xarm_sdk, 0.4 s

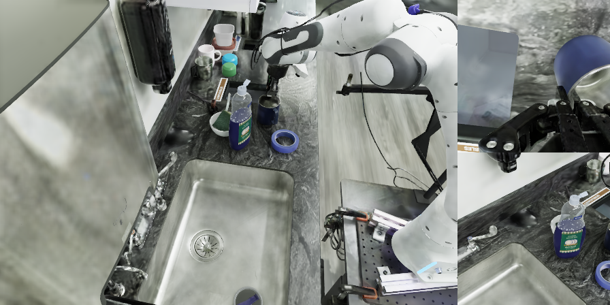R 507 -527 234, 17 2 -99, -17 99 -1, 6. Camera 474 472 992, 13 -65 -74, -98 -19 0
arm.set_servo_cartesian([507.5, -527.4, 234.0, -179.7, 9.7, -170.0])
arm.set_gripper_position(57)

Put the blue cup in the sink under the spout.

arm.set_servo_cartesian([498.6, -501.3, 279.7, -179.8, 9.6, -170.4])
arm.set_gripper_position(3)
